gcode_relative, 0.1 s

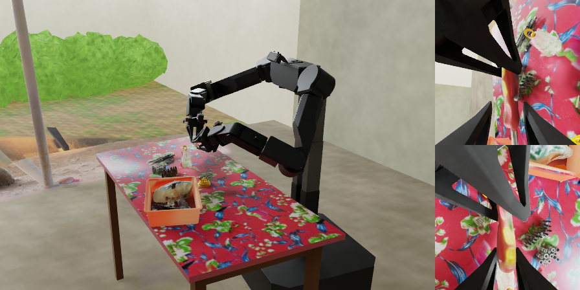R 478 -22 172, 19 40 -90, 98 -9 17, 21. L 484 30 170, 52 -74 -43, -61 4 -79, 37. Camera 993 1686 795, -32 -88 -34, -94 34 0

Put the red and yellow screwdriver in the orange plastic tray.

T1 G91 G1 X0.1 Y0.0 Z0.4 A0.0 B0.0 C0.0 S0.0
T2 G91 G1 X0.4 Y0.1 Z0.5 A0.0 B0.0 C0.0 S37.6
